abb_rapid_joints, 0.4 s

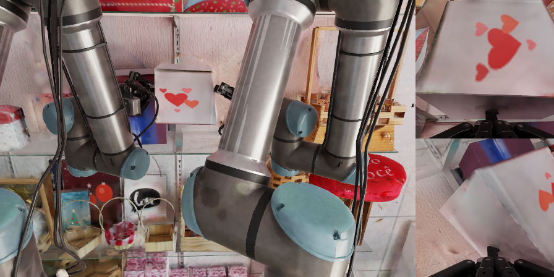R joints 55 -62 137 -262 -21 38, 531 -137 226, 82 56 5, -50 69 51, 0. L joints 64 -62 136 -257 -101 -88, 541 55 225, 79 -61 4, 5 1 -100, 1. Camera -338 -59 421, 92 -5 -38, -5 -100 1
T_ROB_R: MoveAbsJ [54.7,-61.9,137.4,-262.4,-20.5,37.5], vmax, fine, tool0;
T_ROB_R: g_MoveTo 0.0;
T_ROB_L: MoveAbsJ [64.0,-61.7,136.4,-257.0,-101.3,-88.1], vmax, fine, tool0;
T_ROB_L: g_MoveTo 0.6;

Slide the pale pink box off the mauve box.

T_ROB_R: MoveAbsJ [51.8,-57.7,135.7,-266.3,-19.0,38.7], vmax, fine, tool0;
T_ROB_R: g_MoveTo 0.4;
T_ROB_L: MoveAbsJ [61.9,-57.4,133.1,-258.1,-100.9,-88.1], vmax, fine, tool0;
T_ROB_L: g_MoveTo 0.0;
